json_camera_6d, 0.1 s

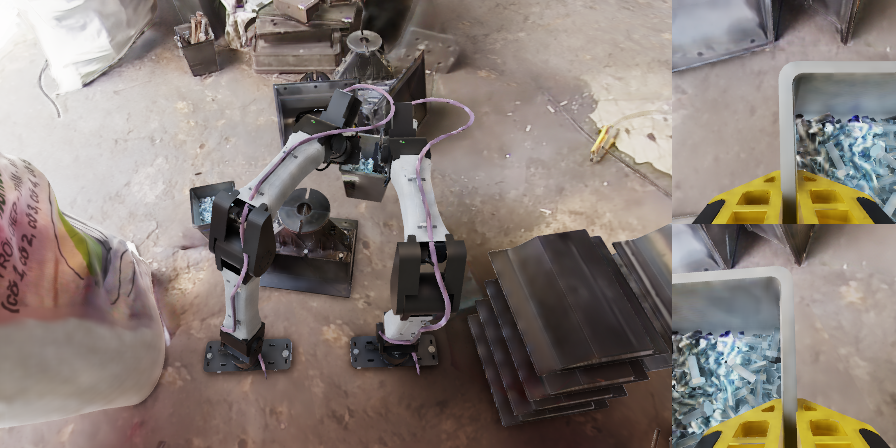R 137 -147 909, 8 -10 99, 98 21 -6, 4. L 24 -174 937, 21 -5 98, 97 12 -20, 4. Camera 921, -1 -51 -86
{"right": {"position": [0.137, -0.147, 0.909], "rotation": [0.198, -0.974, -0.109, 0.977, 0.205, -0.057], "gripper": 0.004}, "left": {"position": [0.024, -0.174, 0.937], "rotation": [0.109, -0.991, -0.072, 0.972, 0.121, -0.202], "gripper": 0.004}}

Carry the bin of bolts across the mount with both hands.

{"right": {"position": [0.171, -0.130, 0.907], "rotation": [0.203, -0.975, -0.090, 0.977, 0.207, -0.041], "gripper": 0.000}, "left": {"position": [0.059, -0.160, 0.934], "rotation": [0.113, -0.992, -0.054, 0.975, 0.121, -0.186], "gripper": 0.000}}
